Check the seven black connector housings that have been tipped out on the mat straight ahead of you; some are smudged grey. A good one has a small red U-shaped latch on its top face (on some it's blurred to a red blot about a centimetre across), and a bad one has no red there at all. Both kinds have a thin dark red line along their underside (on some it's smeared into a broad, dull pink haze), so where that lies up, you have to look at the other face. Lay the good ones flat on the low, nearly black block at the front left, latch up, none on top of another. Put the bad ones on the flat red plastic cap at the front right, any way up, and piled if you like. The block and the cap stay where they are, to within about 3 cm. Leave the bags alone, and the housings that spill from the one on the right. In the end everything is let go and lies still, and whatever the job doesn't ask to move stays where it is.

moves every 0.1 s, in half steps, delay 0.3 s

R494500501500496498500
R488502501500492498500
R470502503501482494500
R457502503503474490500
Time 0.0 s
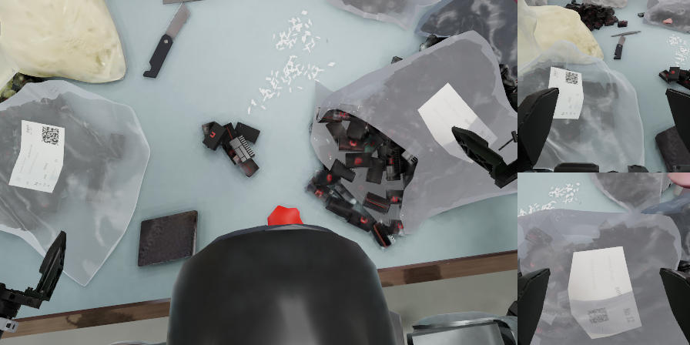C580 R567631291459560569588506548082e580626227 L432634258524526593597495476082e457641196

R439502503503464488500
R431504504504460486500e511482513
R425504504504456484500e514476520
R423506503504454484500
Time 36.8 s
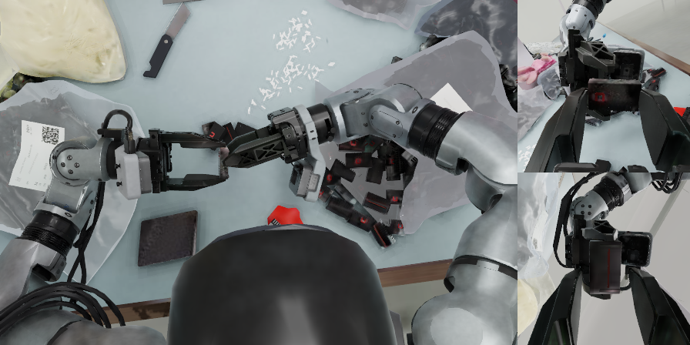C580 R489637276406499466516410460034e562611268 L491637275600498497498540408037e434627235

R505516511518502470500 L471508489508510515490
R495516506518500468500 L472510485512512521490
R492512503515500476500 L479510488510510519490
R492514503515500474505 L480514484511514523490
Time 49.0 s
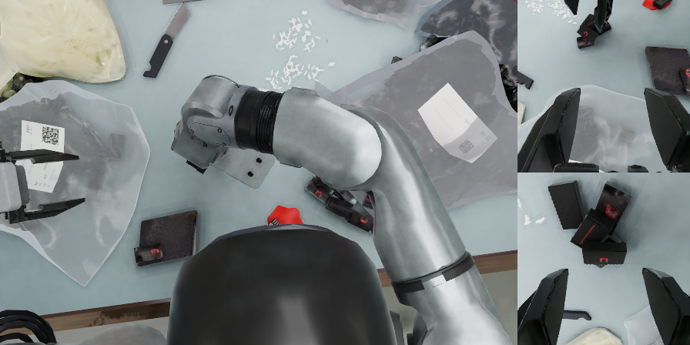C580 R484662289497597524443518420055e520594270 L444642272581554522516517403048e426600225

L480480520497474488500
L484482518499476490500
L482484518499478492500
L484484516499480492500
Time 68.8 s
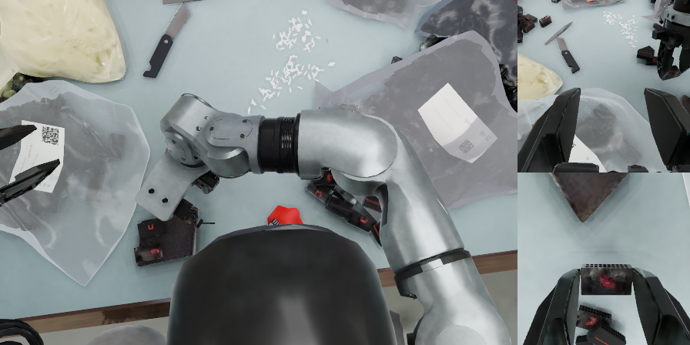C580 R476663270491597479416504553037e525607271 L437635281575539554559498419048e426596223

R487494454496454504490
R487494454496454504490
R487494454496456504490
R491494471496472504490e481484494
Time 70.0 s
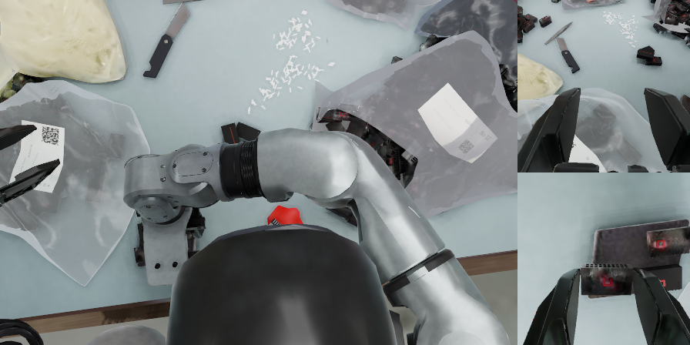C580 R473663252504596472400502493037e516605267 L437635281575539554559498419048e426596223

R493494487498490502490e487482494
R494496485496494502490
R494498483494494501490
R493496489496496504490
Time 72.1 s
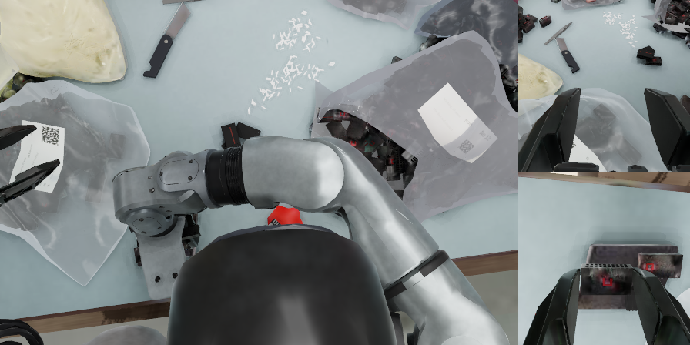C580 R472662249506596471402501482037e513604266 L437635281575539554559498419048e426596223

R507526495
R504524496
R504522498
R504516500
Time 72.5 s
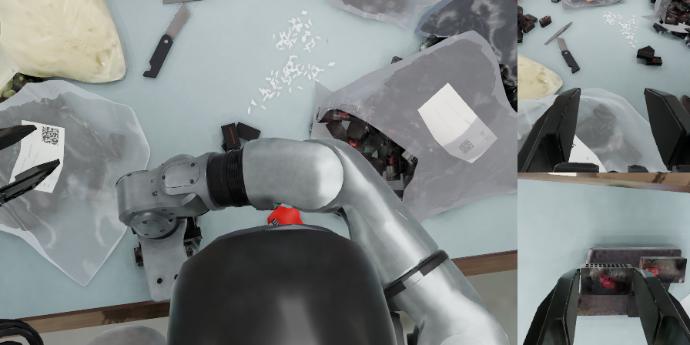C580 R472664248506596471401501483037e514604265 L437635281575539554559498419048e426596223

R504512502
R502508500
R502506500
R502506500500500500514
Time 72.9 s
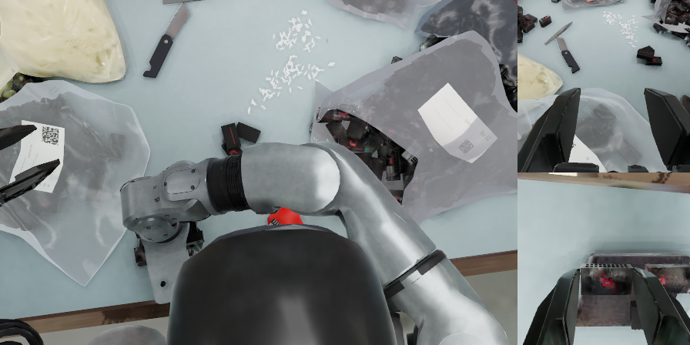C580 R473667247506596472402501483037e513606265 L437635281575539554559498419048e426596223

R502506500500500500511
R502504500500500498507
hold
hold
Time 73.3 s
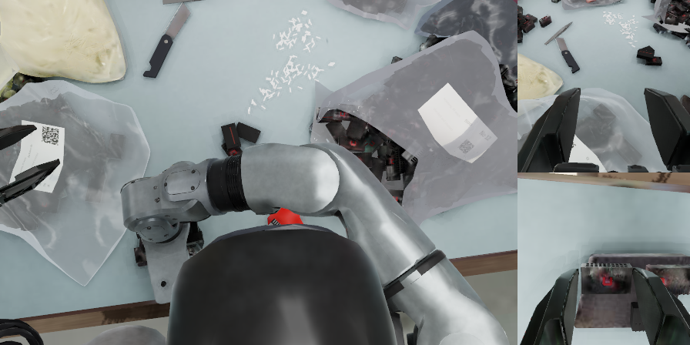C580 R473668247506596472402501483047e513606265 L437635281575539554559498419048e426596223

hold
R502496500
R500494502
R500482502
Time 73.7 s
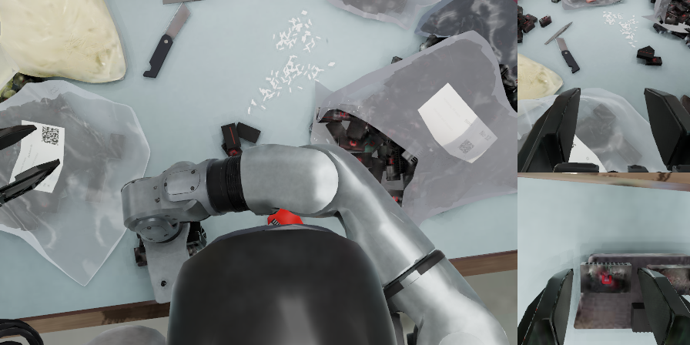C580 R473668247506596472401501483047e513606265 L437635281575539554559498419048e426596223

R498472504
R501462512502498502500
R504460521506496503500
R515464544513490506500e516458516
R522470559517486506500e522458519
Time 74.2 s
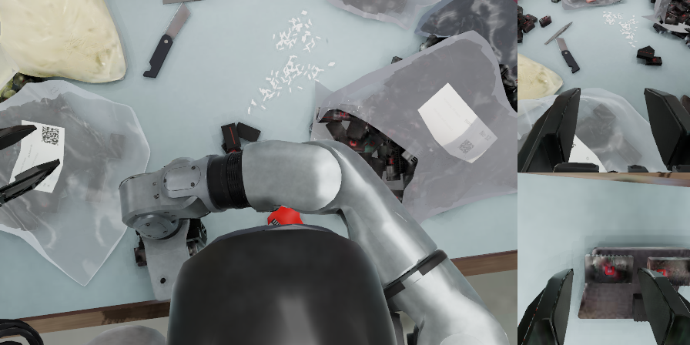C580 R473665249507596473402502483047e514604266 L437635281575539554559498419048e426596223

R521484545514488504500
R521494547514486504500
R524496559520484504500
R528496576526484505500
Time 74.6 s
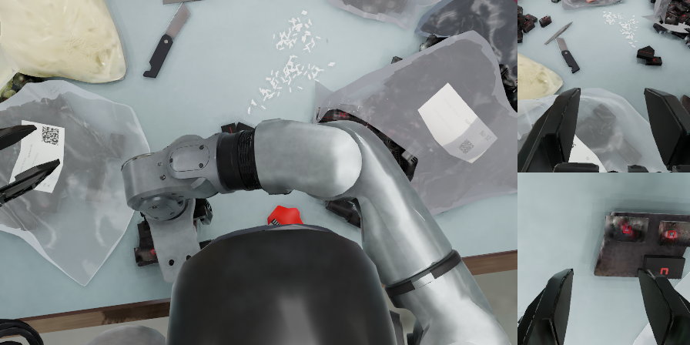C580 R476660257506598482402502478047e517598268 L437635281575539554559498419048e426596223

R529496578526484505495
R529496578526482505495
R529494578526484505500
R526498573526484505500
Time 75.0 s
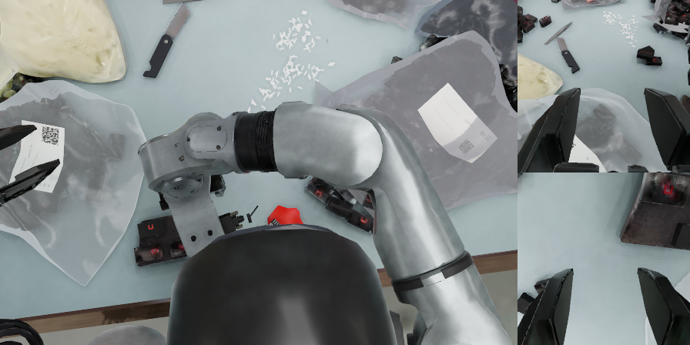C580 R481659267505600492404502471046e521596271 L437635281575539554559498419048e426596223

R521502565522488502500
R518502552518488502500
R515502546514492502500
R510500533510496501500
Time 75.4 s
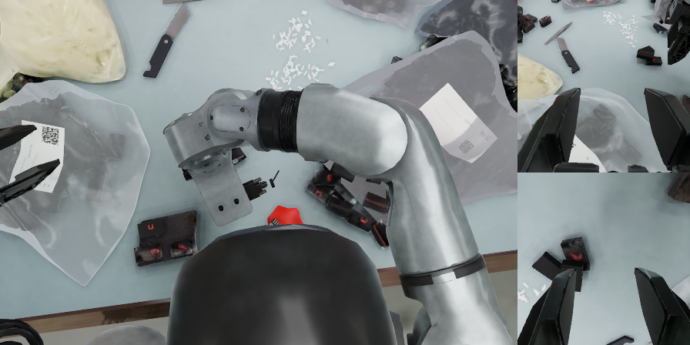C580 R486660279502600506408504462043e525594272 L437635281575539554559498419048e426596223

R507504525508498501500
R505506525508498503500
R507506525508498503500
R505504525508498501500
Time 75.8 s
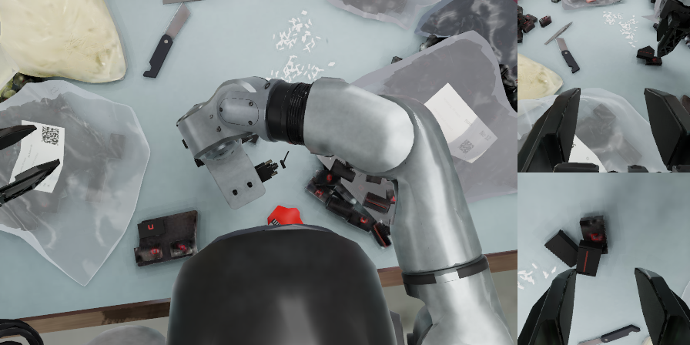C580 R488661285500599513410506457043e527593273 L437635281575539554559498419048e426596223

R505504523506500501500
R504504517e506510503
R503506512
R499506510
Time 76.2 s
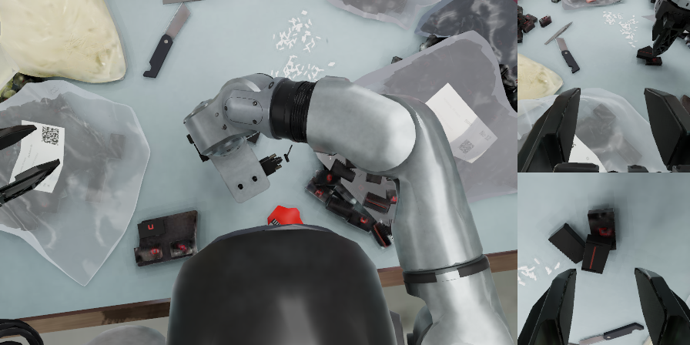C580 R489662288499599516410506456043e527595273 L437635281575539554559498419048e426596223

R498500514
R497498508
R497496506
R497496506
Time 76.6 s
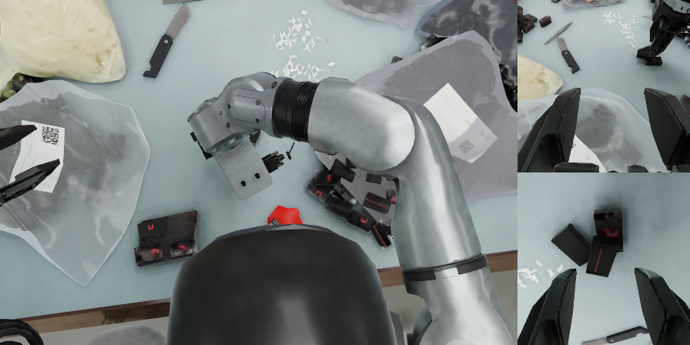C580 R490664289500599516410507456043e528596273 L437635281575539554559498419048e426596223

R497496506
R498496504
R498498504
R498498504
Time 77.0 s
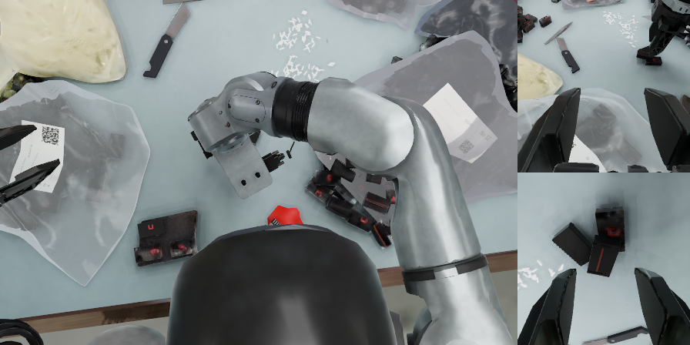C580 R490664289499599516410507456043e528596273 L437635281575539554559498419048e426596223

hold
hold
hold
hold
R500500500502502498500
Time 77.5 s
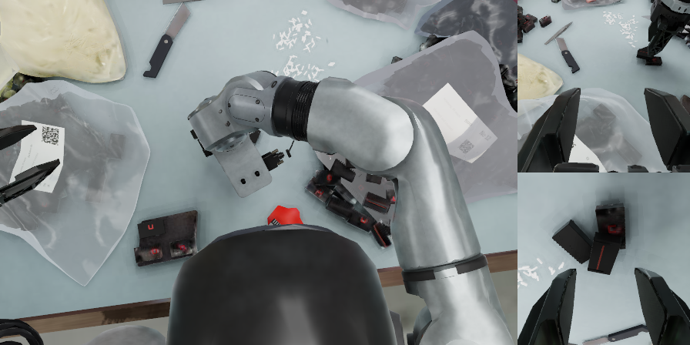C580 R489664290499599517410507456043e527597273 L437635281575539554559498419048e426596223

R500502500502506498500
R500506500502516496500
R502512498501522494500
R502518498501526494500
R506520503501530494500
R507524505500524496500
R507526505500516496500
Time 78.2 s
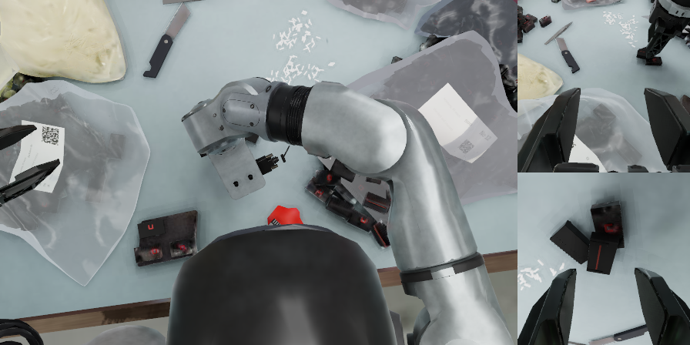C580 R489665290503598519407510465043e526598273 L437635281575539554559498419048e426596223

R509524507500508496500
R507522505
R507516505
R506514503
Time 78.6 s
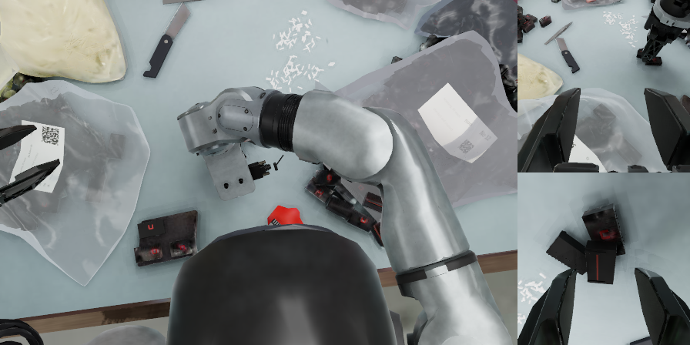C580 R489669291507598519404511475043e524601272 L437635281575539554559498419048e426596223

R506510501
R506508501
R506504499
R506504499
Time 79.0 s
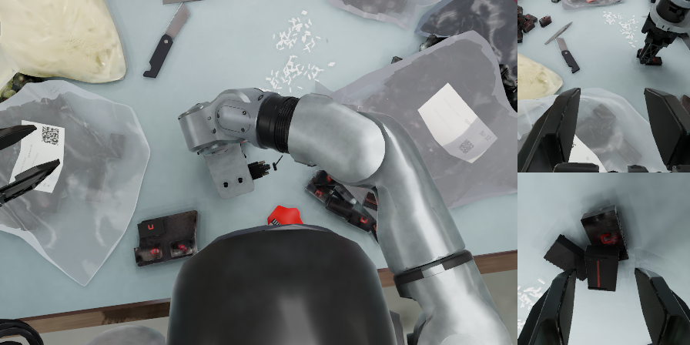C580 R489670291507598519404512476043e524602271 L437635281575539554559498419048e426596223

R506504499500500498467
R506504499500500498467
R506504499500500498479
R506504499500500498488
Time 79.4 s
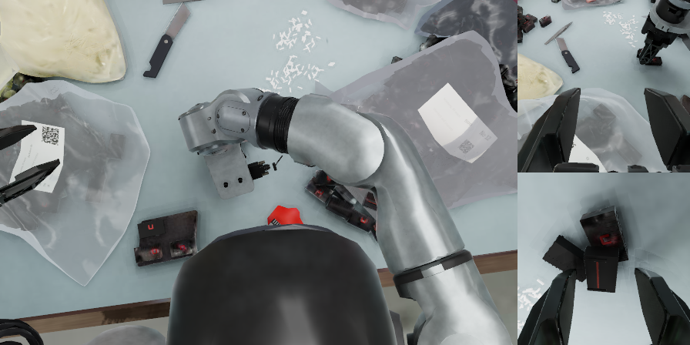C580 R489671291507598519404512476031e523602271 L437635281575539554559498419048e426596223

R504504498500500498488
R504504500500500498488
R504500500
R504496500
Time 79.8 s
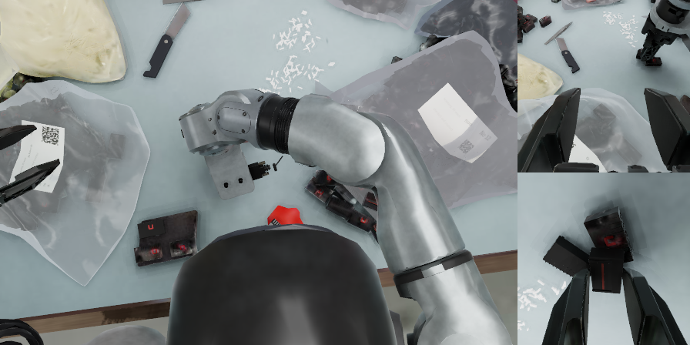C580 R489671291507598519403512476023e524602272 L437635281575539554559498419048e426596223

R504486498498500500490
R502476498
R494464495497502510490
R487458490494502517490
R488456485491502529490
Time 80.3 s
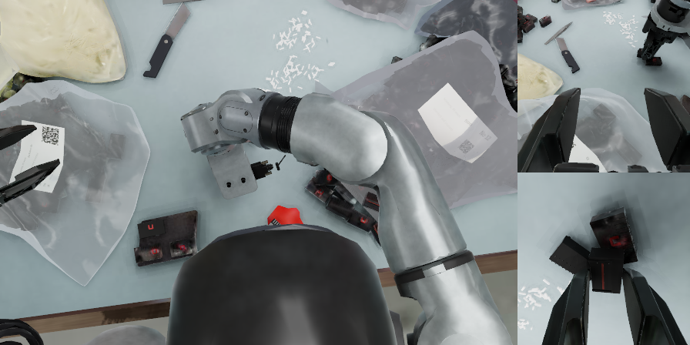C580 R491670292509598519404514476023e525601272 L437635281575539554559498419048e426596223

R480460478488500537490
R479462473485500545490
R475464473485500547490
R477464473484500549490
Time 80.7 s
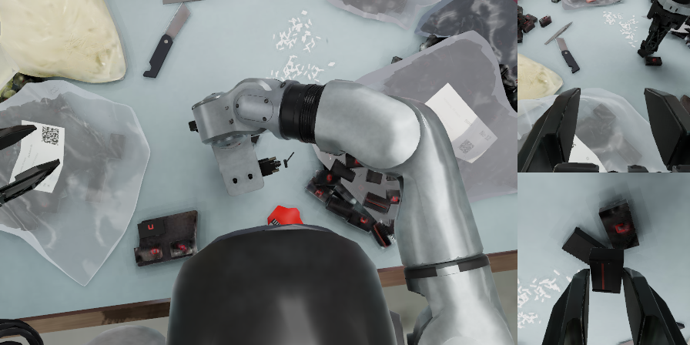C580 R492663291498599515402501479023e532597274 L437635281575539554559498419048e426596223

R475462475484500549490e563512499
R475460475484500549490e561516495
R472454477486498549490
R472450479488498549490
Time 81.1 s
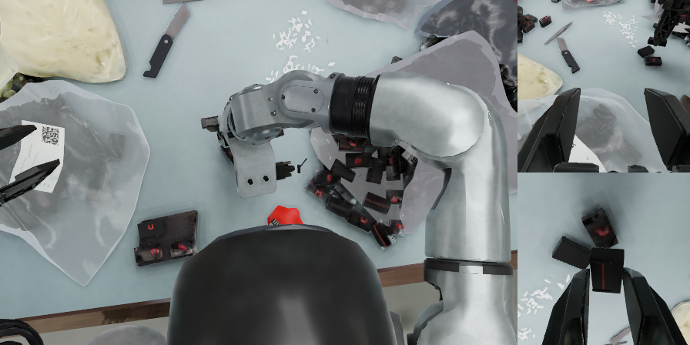C580 R491660287474596506405475483023e544597275 L437635281575539554559498419048e426596223

R474452477488500549490
R476454477486500549490
R478452477486500551490
R478452477488500551490
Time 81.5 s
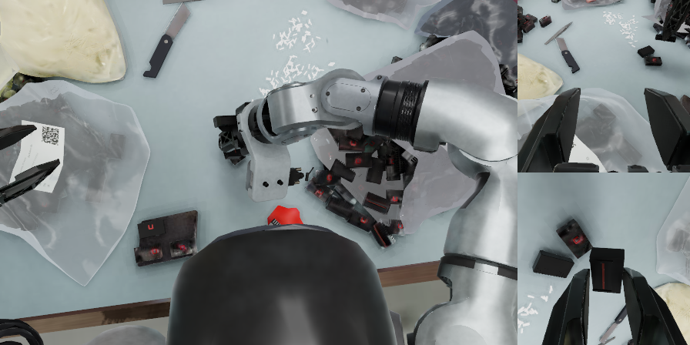C580 R489656284453588499413453487023e553599274 L437635281575539554559498419048e426596223

R480452480488500549490
R480452482491498545490
R482456484491498541490
R485462488494500532490
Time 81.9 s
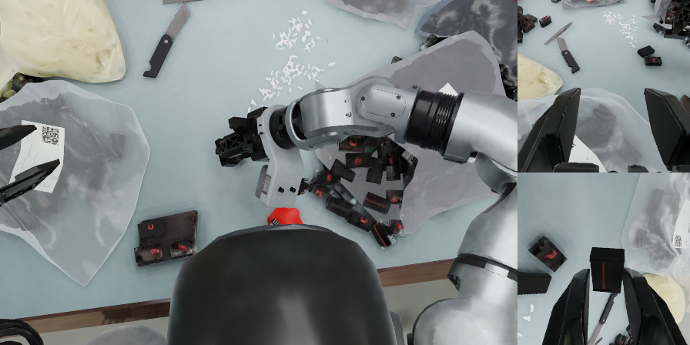C580 R488650280429570492430429496023e561602270 L437635281575539554559498419048e426596223

R487468492496500522490
R488474497498500514490
R488480499501498510490e502510496
R490482501501500508490
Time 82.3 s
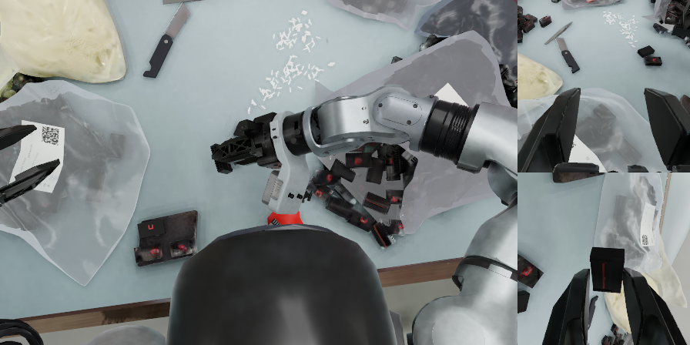C580 R487647278419558490442419500023e564604269 L437635281575539554559498419048e426596223

R492482501501500506490
R494482503
R494486501
R494490499
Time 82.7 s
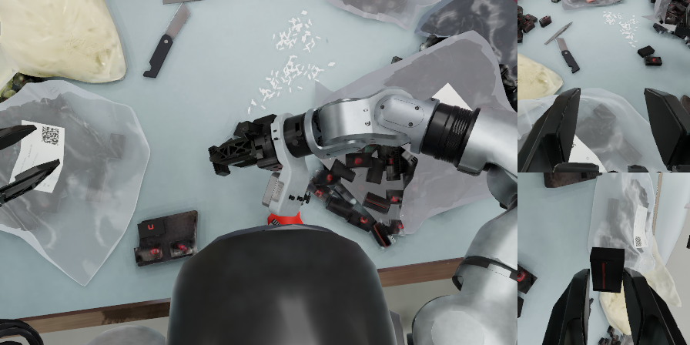C580 R486646277417555489445417500023e565605268 L437635281575539554559498419048e426596223

R496496500
hold
hold
hold
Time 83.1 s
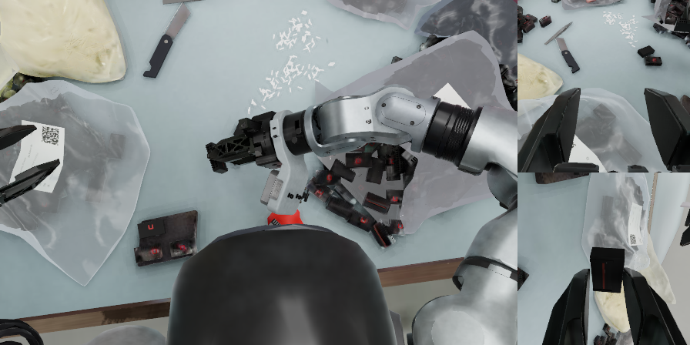C580 R485644277416554489446416500023e565605268 L437635281575539554559498419048e426596223

hold
R502504496502496498490
R505504494504494496490
R511510489513488489490
R516514486520484484490
R523522478525476479490
R527526475527474475490
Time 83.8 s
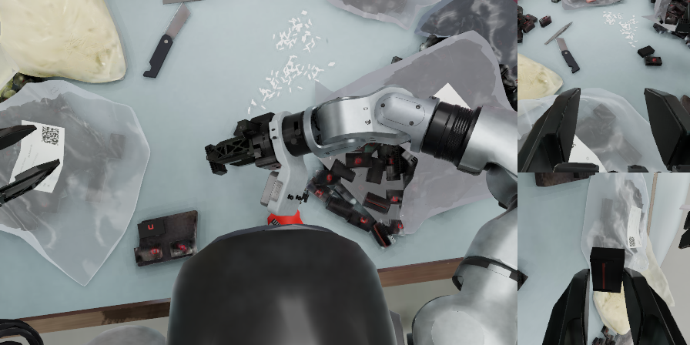C580 R486644277417554488446416498022e565605268 L437635281575539554559498419048e426596223

R529530473529472471490
R529530473529472471490
R529530473529470473490
R531530473529470473490
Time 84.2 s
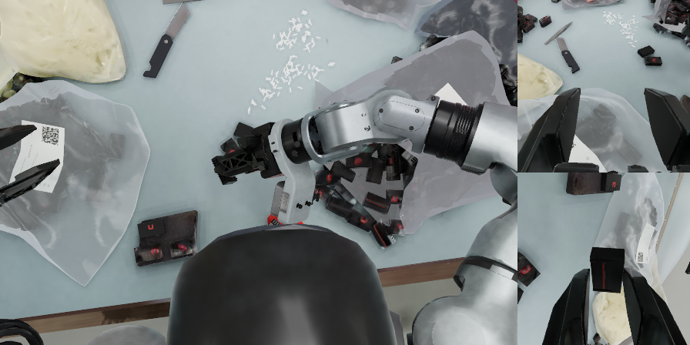C580 R489647273427567486437426476022e564602269 L437635281575539554559498419048e426596223

R531528473531470473490
R531528475531472471490
R531528475531472471490
R529530475529472471490
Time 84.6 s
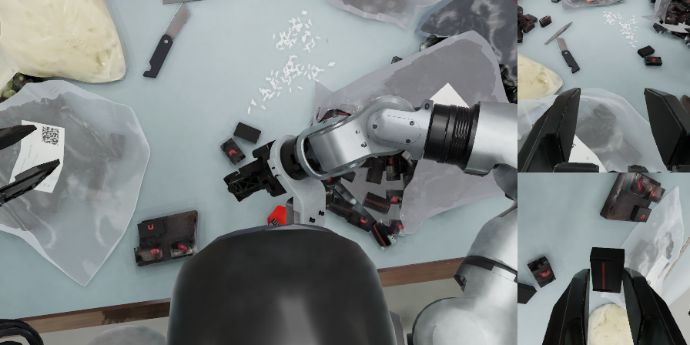C580 R493651269439578486434440456022e564600269 L437635281575539554559498419048e426596223

R529528475529470473490
R531528475529470473490
R533528478529472473490
R531528475529472473490
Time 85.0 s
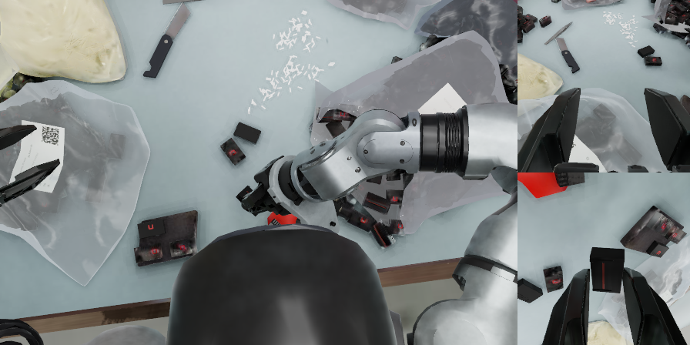C580 R498655264455589492436462433022e561599271 L437635281575539554559498419048e426596223

R522520486520482482490
R521518488520484482490
R521518492520486482490
R520518486518482482490
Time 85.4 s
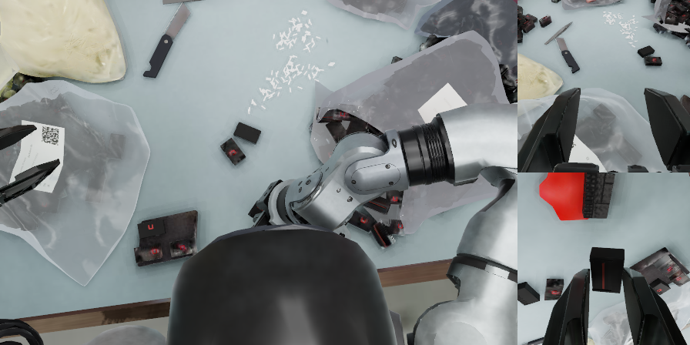C580 R502659259468595500445481419022e557599272 L437635281575539554559498419048e426596223

R517514494513488487490e490514503
R515512496511490489490e494514501
R515510496511490491490
R511510493513488491490
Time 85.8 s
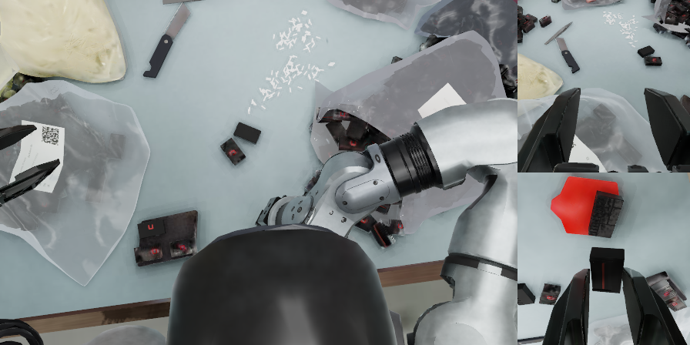C580 R505660258475597506450493414022e554600273 L437635281575539554559498419048e426596223

R513512493511490489490
R513514491509492489490
R515512494509492491490
R512508497507494495490
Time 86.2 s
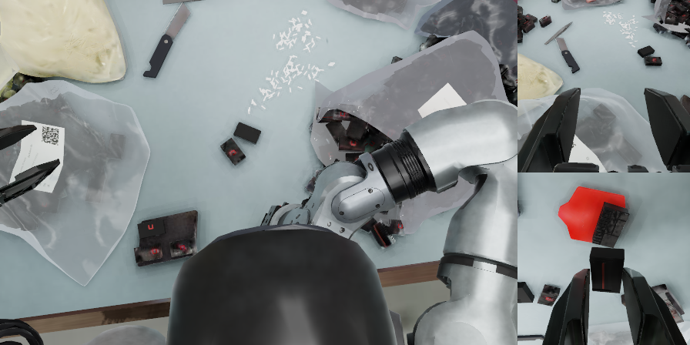C580 R506662256480597511456501410022e552602274 L437635281575539554559498419048e426596223

R508506499
R506506501
R506506501
R506506501
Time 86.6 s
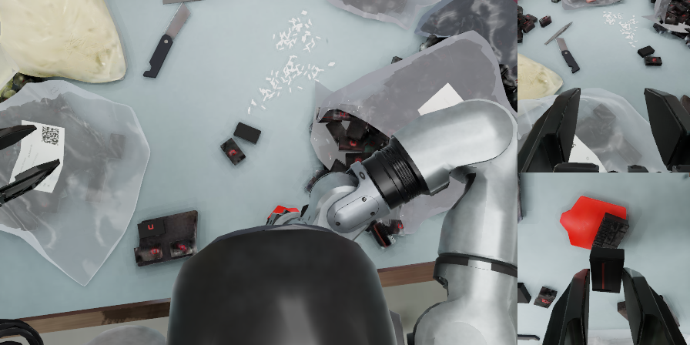C580 R507662256482597514459506409022e550603274 L437635281575539554559498419048e426596223

R506506499
R504504498
hold
hold
hold
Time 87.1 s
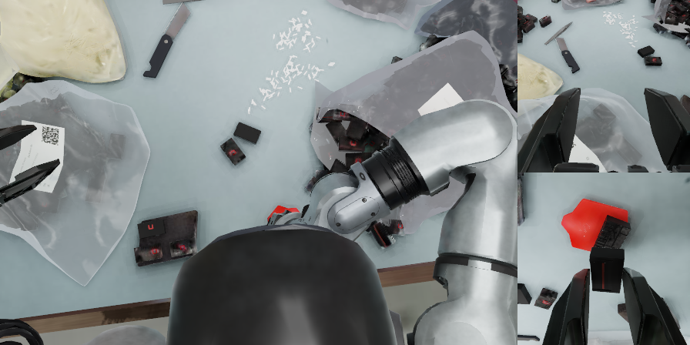C580 R508663256483597515459506409022e550603274 L437635281575539554559498419048e426596223

R500502500498496500490
R500504500498492500490
R502510500500484498490
R502512502502480498490
R502516502502478498490
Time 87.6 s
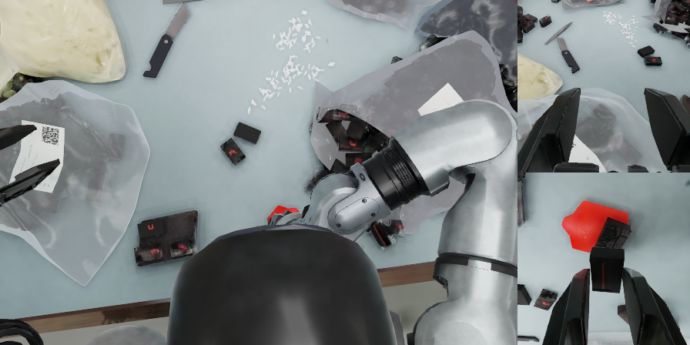C580 R508663255482598513461506408022e550603274 L437635281575539554559498419048e426596223

R502520502500480500490
R502520504500488500490
R502520502500494500490
R502514504
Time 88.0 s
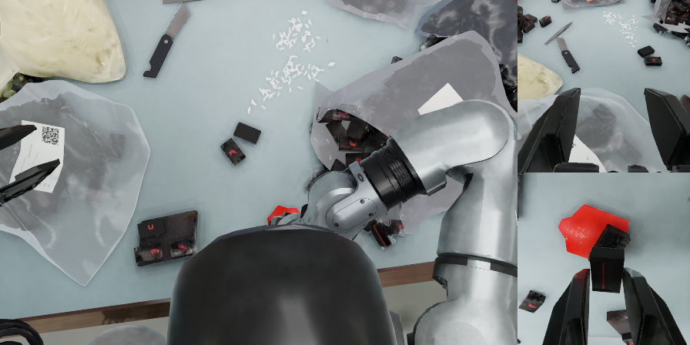C580 R508666255481598512473506404022e550603274 L437635281575539554559498419048e426596223

R500510502
R500506502
hold
R502502502500500498514
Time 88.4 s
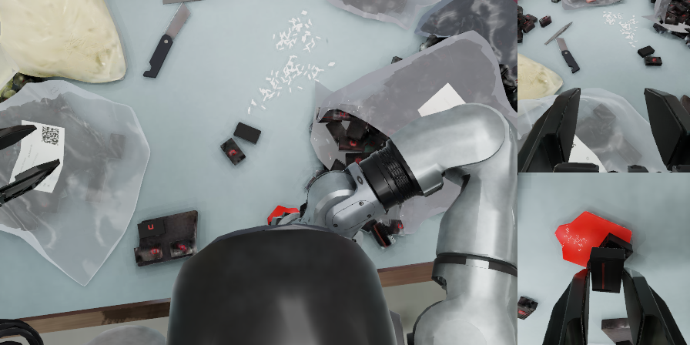C580 R508668255481597511475506403022e550605274 L437635281575539554559498419048e426596223

R500500502500500498513
R502500502500500498509
hold
hold
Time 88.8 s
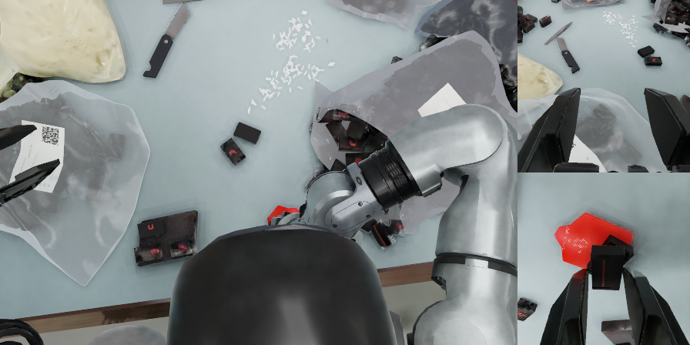C580 R508669255481598511476506403033e550605274 L437635281575539554559498419048e426596223

hold
R500496500
R500494500
R502484498
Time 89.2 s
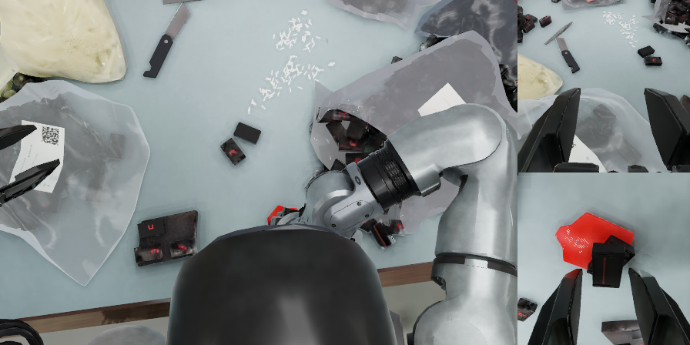C580 R508669255481598511476506403034e550605274 L437635281575539554559498419048e426596223

R502474498
R498464502500504502500
R493460507498508502500
R483466522496520502500
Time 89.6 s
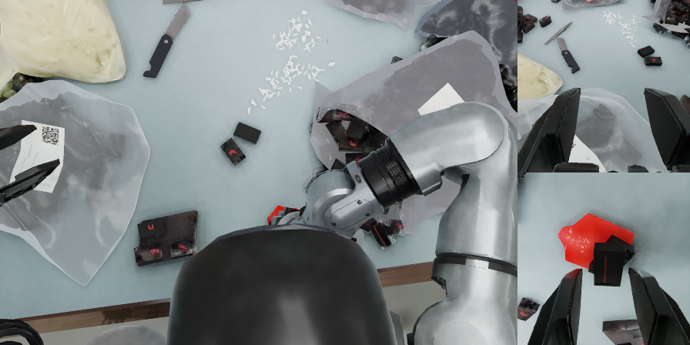C580 R509667256482598511475507403034e550604274 L437635281575539554559498419048e426596223

R476474534496528502500
R468488549496540502500
R463494558496544504500
R460498566494548503500
